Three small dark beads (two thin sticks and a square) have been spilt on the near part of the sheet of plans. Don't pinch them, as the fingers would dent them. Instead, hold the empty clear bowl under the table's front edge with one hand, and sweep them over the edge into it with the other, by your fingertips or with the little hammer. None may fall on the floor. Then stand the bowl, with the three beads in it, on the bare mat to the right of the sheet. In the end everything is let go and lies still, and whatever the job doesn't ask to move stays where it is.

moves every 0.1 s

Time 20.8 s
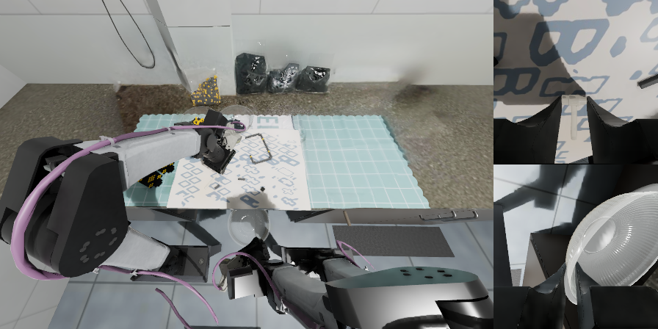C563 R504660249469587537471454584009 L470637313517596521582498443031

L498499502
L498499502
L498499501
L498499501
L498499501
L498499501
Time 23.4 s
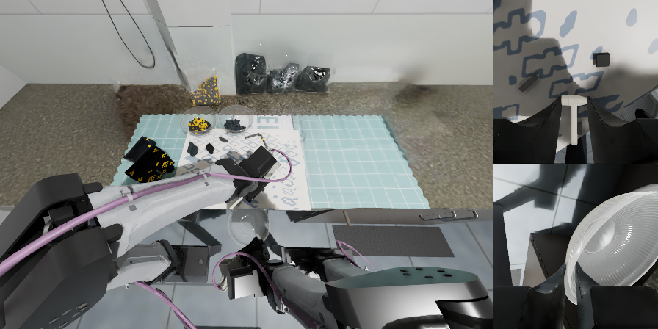C563 R504660249469587537471454584009 L500637290524593527568504427031

L527498464497524497500
L524499465496519497500
L522499465496515497500
L516492472496510497500
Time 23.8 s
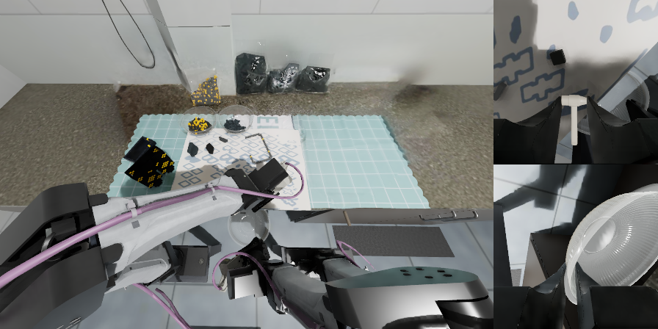C563 R504660249469587537471454584009 L506637282528593523555504416031

L512487477496507497500
L510474484497506497500
L513462489498507496500
L527462502499516494500
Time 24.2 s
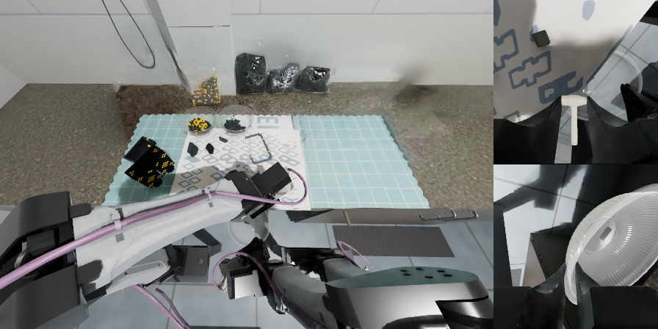C563 R504660249469587537471454584009 L505633277525595518551503414031

L539467513500524492500
L543481520499535494500
L541496522497541498500
L541503525497546499500
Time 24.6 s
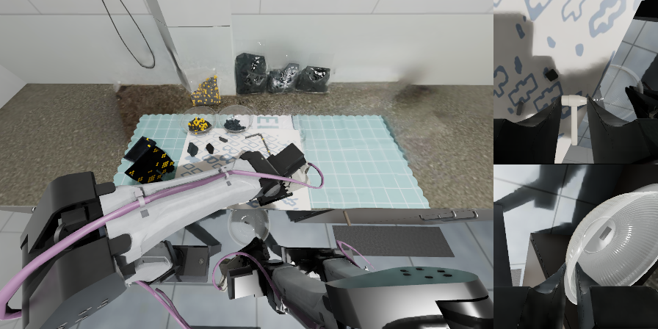C563 R504660249469587537471454584009 L515629285530595509525501403031

L544502526498548497500
L545501525498547495500
L543502523498545494500
L535506515498535492500
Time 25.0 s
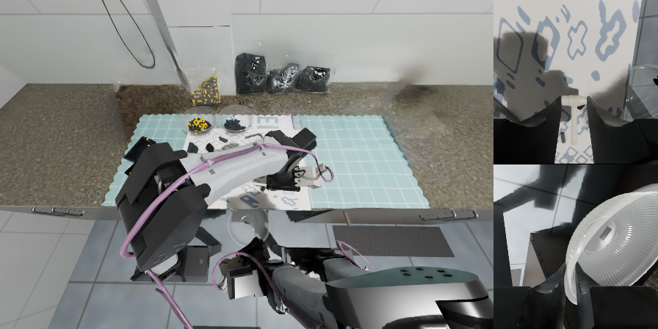C563 R504660249469587537471454584009 L524632294528596494484498401031

L528510509498526491500
L520509502497517490500
L518507500497511489500
L515504497496507490500
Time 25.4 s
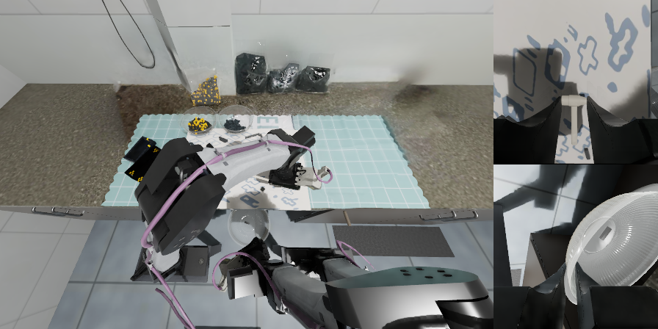C563 R504660249469587537471454584009 L528635297533594491470501405031

L508505491494505493500
L507504490494504495500
L507501491495504496500
L508500492496504496500
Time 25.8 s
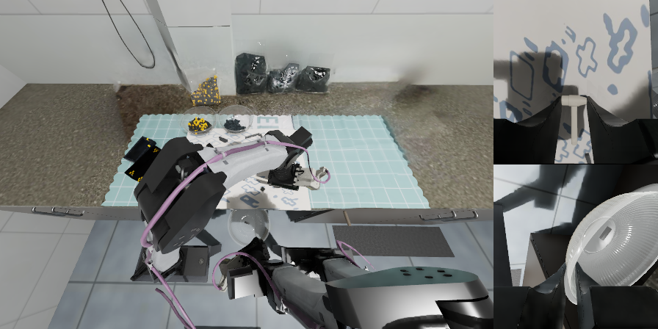C563 R504660249469587537471454584009 L528637297535593489469500405031

L508500492496503496500
L508500492496503496500
L506500493496503497500
L504501495497502498500
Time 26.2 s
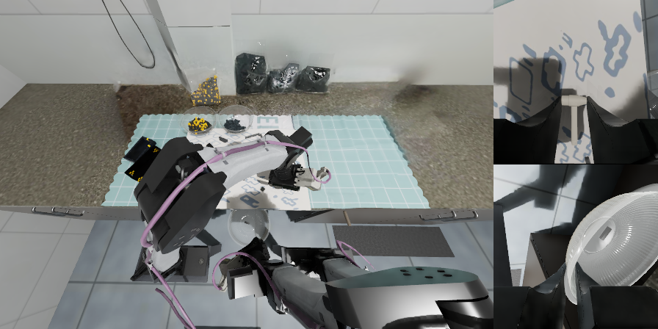C563 R504660249469587537471454584009 L529636296537592486467499406031

L503501497
L502501498
hold
hold
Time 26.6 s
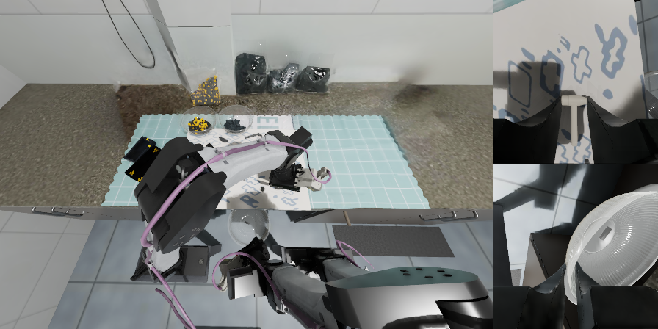C563 R504660249469587537471454584009 L530636295538591485466498406031

hold
hold
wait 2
L500499498500502499500
L499499494500505499500
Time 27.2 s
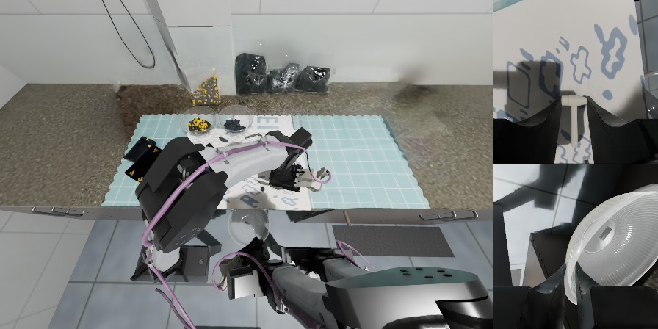C563 R504660249469587537471454584009 L530637295538591484466498406031

L495500485499510497500
L491500477499515496500
L484500470498517496500
L481500466498516497500
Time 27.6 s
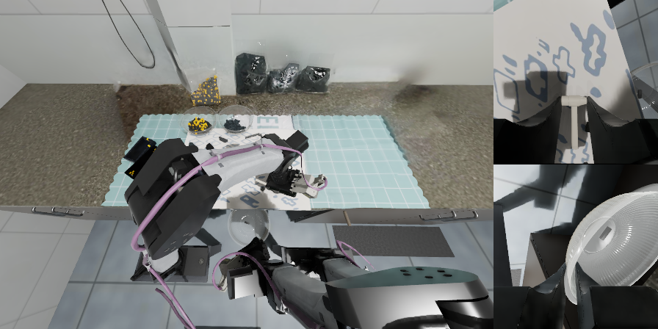C563 R504660249469587537471454584009 L527637290539589478455498411031

L481500466498510498500
L482500467499505498500
L482500469499495499500
L482500471499487500500
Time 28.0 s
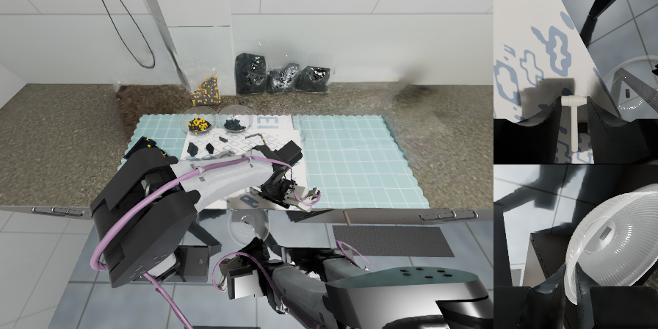C563 R504660249469587537471454584009 L524637282542588477451500413031

L483500472498479501500
L483500475497474502500
L483500474497473503500
L484500473498475503500
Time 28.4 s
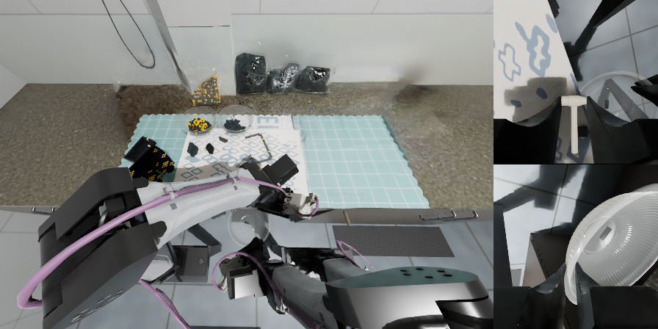C563 R504660249469587537471454584009 L521637274548586484469500405031

L485500474499480504500
L486499478499485503500
L489489487501490502500
L493477493502493501500
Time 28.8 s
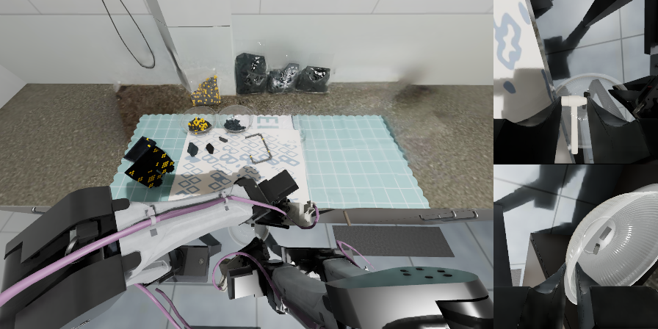C563 R504660249469587537471454584009 L518637266546588486481495402031

L495466506503495500500
L498461517505496498500
L498467544506497496500
L493477564507498496500
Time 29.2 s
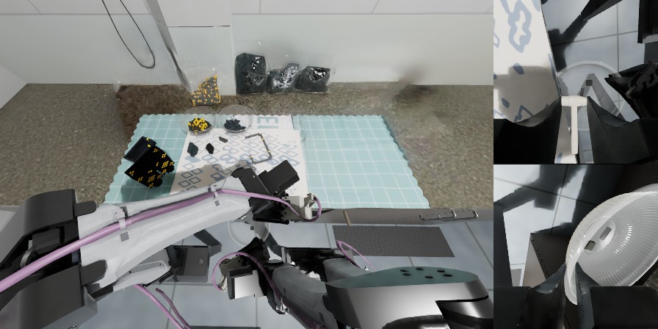C563 R504660249469587537471454584009 L515629271544589488485494401031

L488489579506501496500
L485500579505504499500
L485505575504506499500
L489504571505507497500
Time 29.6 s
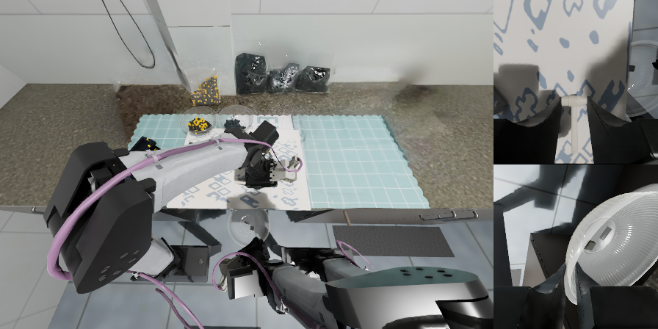C563 R504660249469587537471454584009 L509631297543590489488494401031

L494506551505507496500
L497509534505506495500
L500508516503505494500
L504506509503504492500
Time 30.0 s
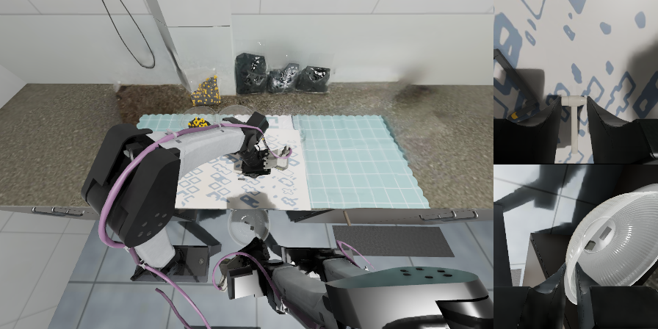C563 R504660249469587537471454584009 L508636307546588489484496401031

L502502505502502493500
L499503500500501496500
L497504497
L497503498
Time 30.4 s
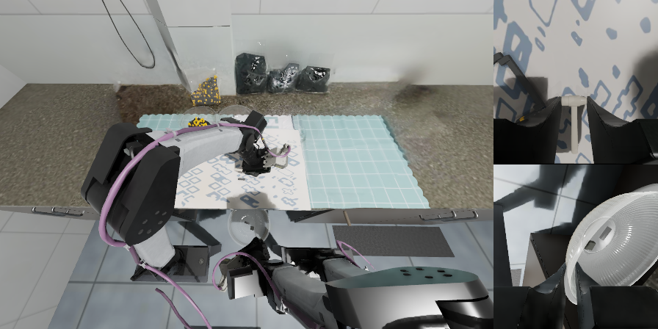C563 R504660249469587537471454584009 L509636309550586489483498402031

L496503498
L495503498
L495503498
L496502498
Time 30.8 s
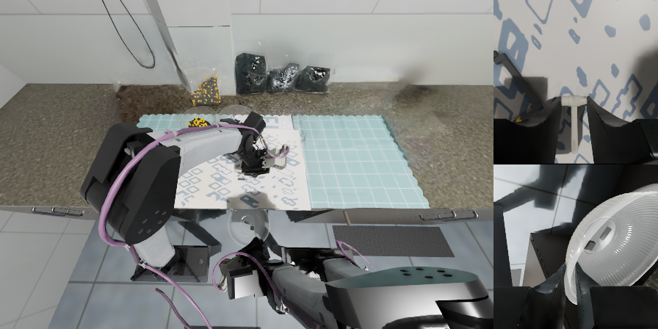C563 R504660249469587537471454584009 L508637308550586489483497402031

hold
hold
hold
hold
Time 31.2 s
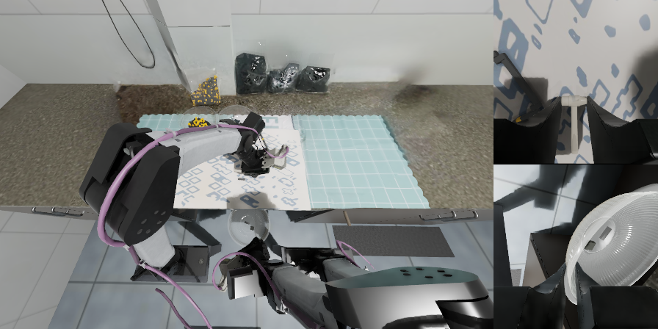C563 R504660249469587537471454584009 L508637308551586489483497402031

hold
hold
L498499499500496499500
L498499498500492498500
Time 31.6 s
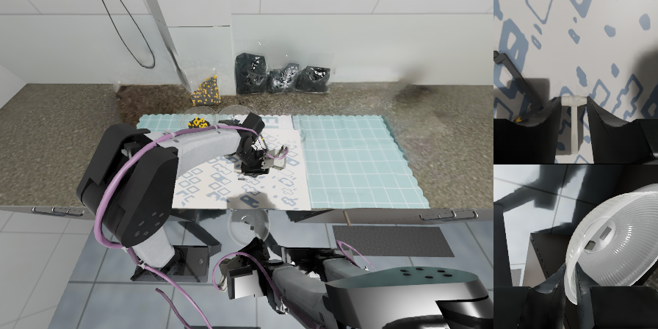C563 R504660249469587537471454584009 L508637308552585491483499401031

L498499493499483497500
L497499488497475496500
L497499481496471498500
L498499477494470499500
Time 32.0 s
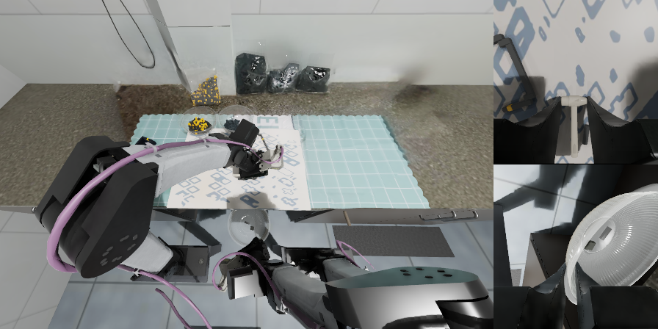C563 R504660249469587537471454584009 L507637306557582505504503400031

L502499473494475500500
L504499473495479500500
L505499472496485500500
L506499471497490500500
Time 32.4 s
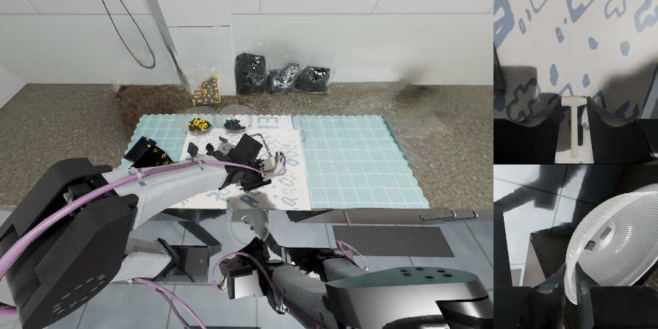C563 R504660249469587537471454584009 L508637296557581512520500402031

L507499470498496500500
L508499470498500500500
L508499470499504500500
L507499470499506500500
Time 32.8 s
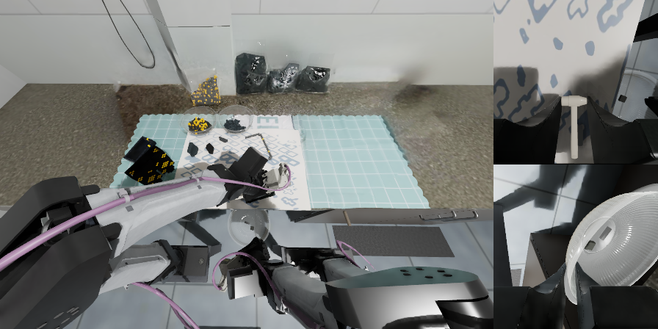C563 R504660249469587537471454584009 L510637286558581509517499401031

L507499468500507499500
L506499468500507499500
L505499468499505500500
L505499470499503500500
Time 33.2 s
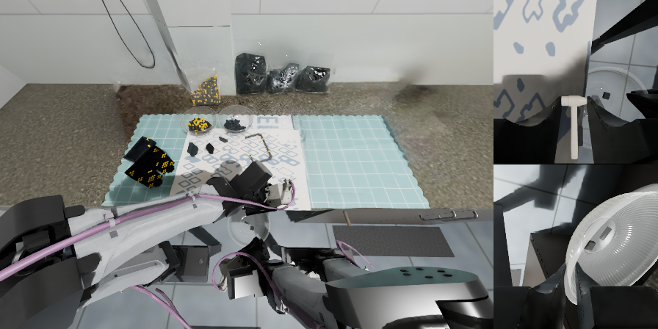C563 R504660249469587537471454584009 L512636276559581504508500400031

L504495477
L502492483
L502479492
L502467497500497499500
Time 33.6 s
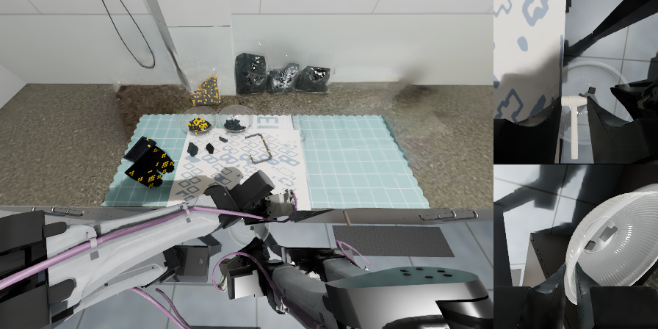C563 R504660249469587537471454584009 L509636269556583501506497400031

L503461519502493497500
L507458540505490494500
L501468564506485493500
L494479577506483494500
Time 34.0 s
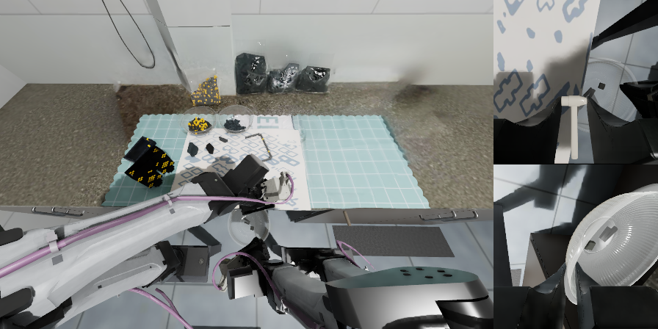C563 R504660249469587537471454584009 L507628280557582510519498402031

L490487584505483495500
L491491585504484496500
L491490586505484495500
L492489588505484495500
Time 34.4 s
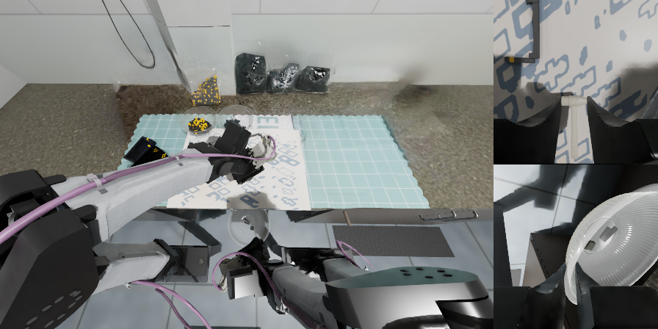C563 R504660249469587537471454584009 L500629307554581524541500409031

L490490588505484495500
L489491588505484495500
L491495577504485496500
L493499566502487497500
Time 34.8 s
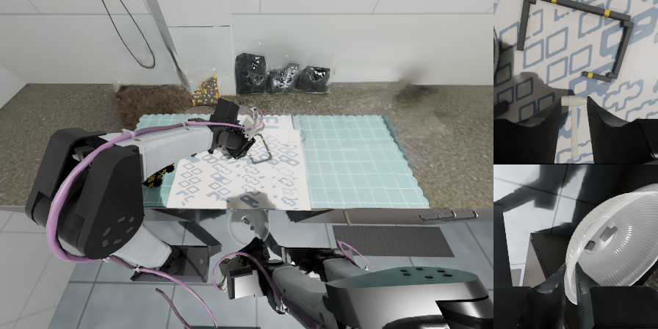C563 R504660249469587537471454584009 L494631332550579535556501417031

L497506543500491499500
L499512526498494500500
L501511514498496501500
L502507512499497501500
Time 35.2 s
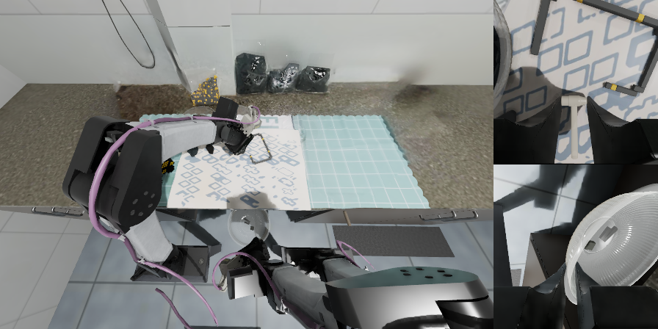C563 R504660249469587537471454584009 L493636337548581534559499419031

L503501513501497500500
L503499513
L503499512
L503499512
L502499512
L502499512
L502499512
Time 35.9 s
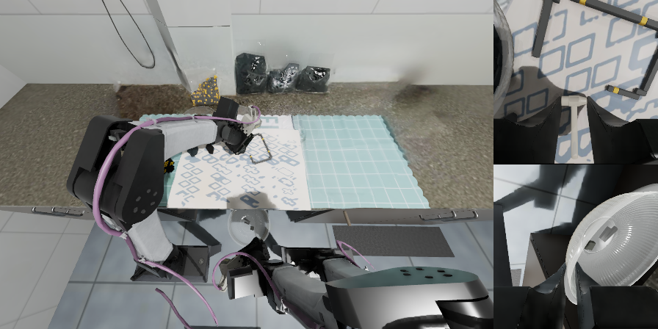C563 R504660249469587537471454584009 L493637338548581535560499420031

L502499509
L500499506
L500499503
L500499502
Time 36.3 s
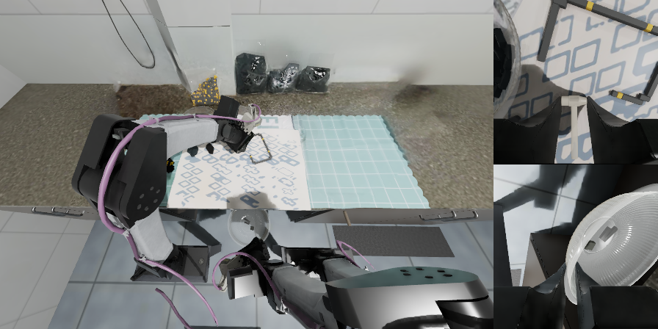C563 R504660249469587537471454584009 L493637340547581536561499421031

hold
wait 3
R500500497 L500499501500500500514
R500500494
R500500485 L501498500500500500506
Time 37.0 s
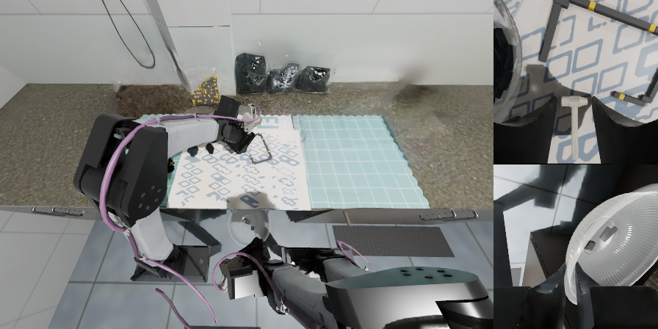C563 R505660248469588537469454583009 L493637340547581536562499421044

R498500477499500502492 L501497500
R496500471499501503492 L501490501502500499500
R496500469499503503492 L502483501503500498500
R497496474500504503492 L500469502505500497500
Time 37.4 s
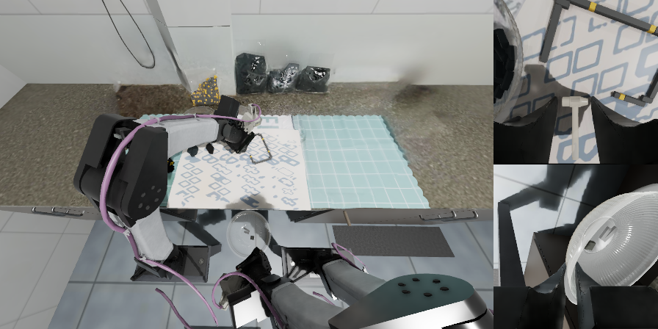C563 R505660239468588535466455582009 L493637340547581536562499421042

R498492480500505503492 L499454503508499496500
R498479488500505504492 L487440499508495496509
R495466492500504505492 L476433495506492497509
R489450494499503507492 L457437486500486501514
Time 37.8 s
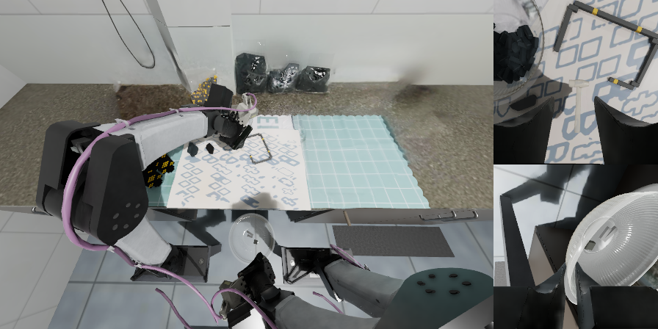C563 R507652236472588538467454583009 L488623339545580540566500425052

R487442494499502507492 L445445481495483504509
R488438495498502507492 L438448479493480506514
R489438496498502506492 L436448479493479506510
R492444507499504506492 L435448478494479507515
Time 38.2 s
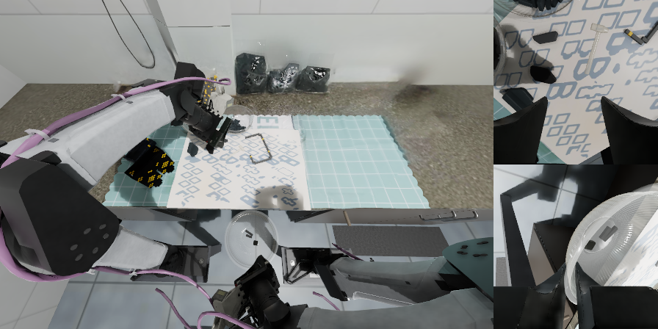C563 R506632236470588537469454583009 L466610330530589535581496441070

R495451518499507505492 L435449478494479507510
R503463539500511504492 L441454479495481507512
R506471554500513502492 L446458481496483507507
R512477566500514500492 L461468486498488505506
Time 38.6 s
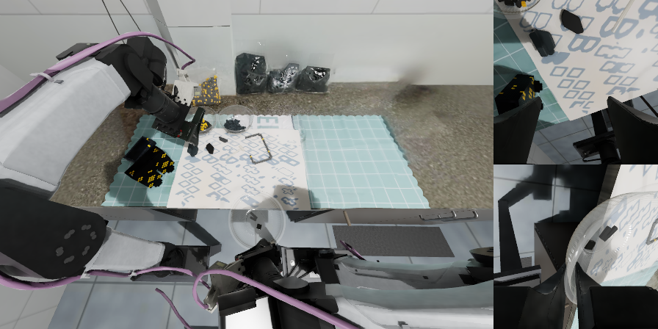C563 R508620251474587542488453588009 L447597322516594529591497460084

R514480570500514499492 L473476490500491504500
R520485568500512499492 L487485493500496502500
R523488566499511500492 L494490494
R533492561499510500492 L498493497
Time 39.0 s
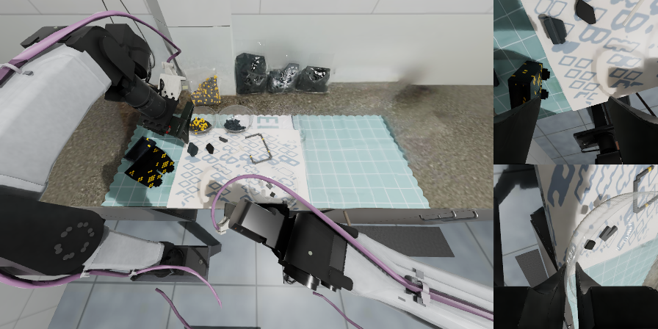C563 R519616275486587548510453588009 L442593321513595529593498464085

R539494557499510500492 L499495496
R545498553499510500492 L499496496
R547499552499510500492 L499496496
R551504546498510500492 L499496497
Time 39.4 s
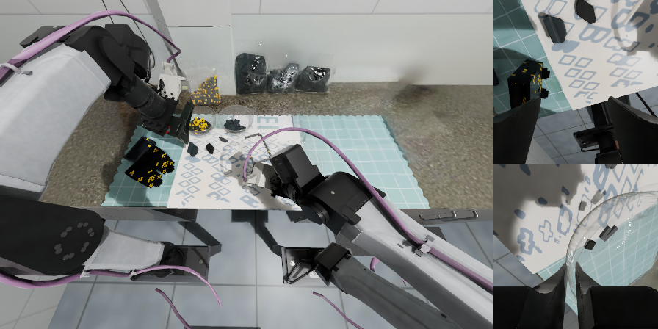C563 R538616294497586550530453583009 L442593321513595528593498464085

R554507541498510501492 L499496498
R559511531499510501492 L500496498
R561514525499510501492 L500496498
R558518517499509501492 L500496499
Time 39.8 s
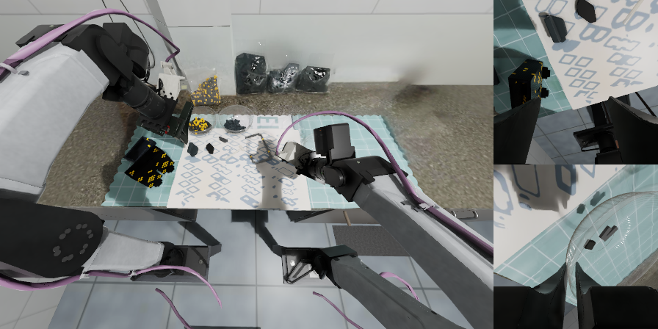C563 R561618305509586551546451574009 L442592321513595529594498465085

R555525511497508502492 L500498499
R540529505497504502492
R528533500496501502492
R512532497496497503491
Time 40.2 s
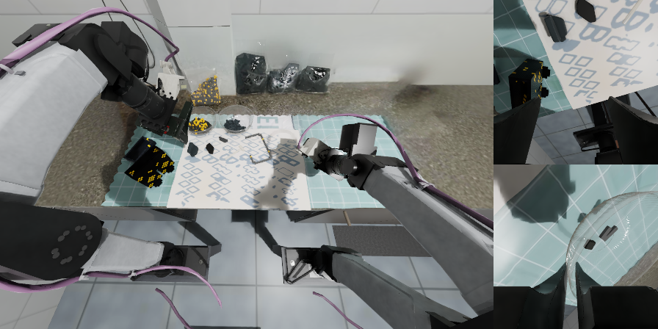C563 R577624308514585551553450569009 L442592320513595529594498465085

R505530496496497503492
R498524496496496503492
R496520495496497503491
R496516495497498503492
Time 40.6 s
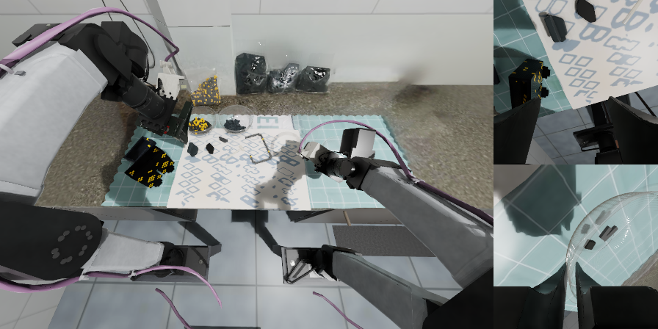C563 R579628308513586550552451570009 L442592320513595529594498465085

R496514496497498503492
R496513496497499503491
R495512496498499503492
R495511496498499503492
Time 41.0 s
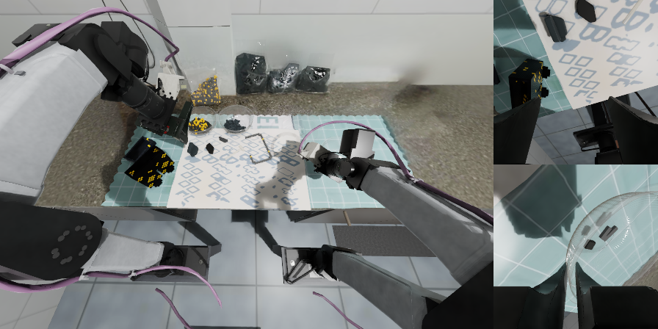C563 R579629308513586550551451571009 L442592320513595529594498465085

R495511495498499503492
R496509496498499503491
R498506498
R499503500
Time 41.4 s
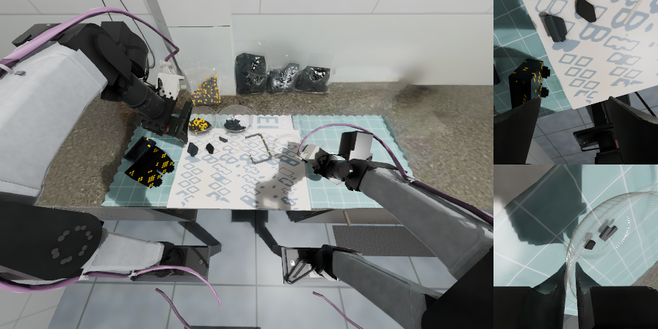C563 R578631307511587548552454572009 L442592320513595529594498465085

hold
hold
hold
hold
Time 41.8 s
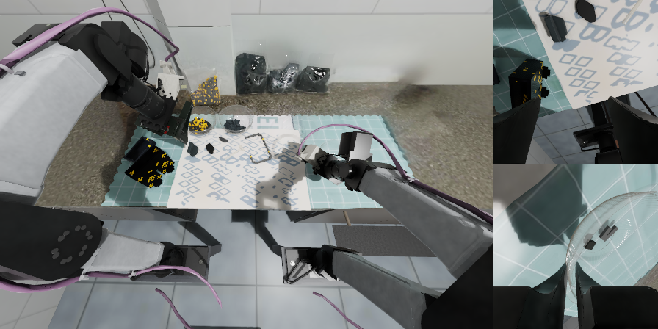C563 R578632307510587548552454572009 L442592320513595529594498465085

R500500500500500500516
R500500500500500500516
R500500500500500500513
hold
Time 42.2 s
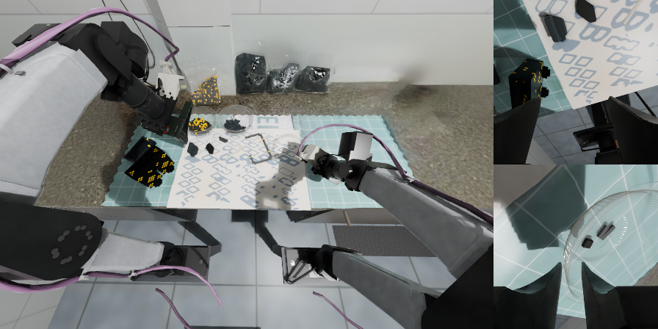C563 R578632307510587548552454572024 L442592320513595529594498465085

hold
hold
R500500499500500500527
R500500499500500500527
